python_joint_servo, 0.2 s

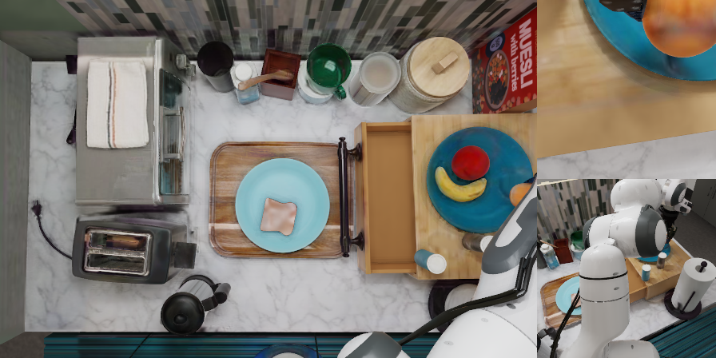R joints -21 35 -35 -79 20 108 40, 488 -516 223, 0 0 -100, 99 -12 0, 57. Camera 482 39 1088, 5 1 -100, 0 -100 -1
arm.servo_j([-0.374, 0.618, -0.602, -1.384, 0.348, 1.886, 0.698])
arm.gripper.move(0.057)

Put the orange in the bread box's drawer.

arm.servo_j([-0.374, 0.623, -0.603, -1.380, 0.348, 1.888, 0.699])
arm.gripper.move(0.017)
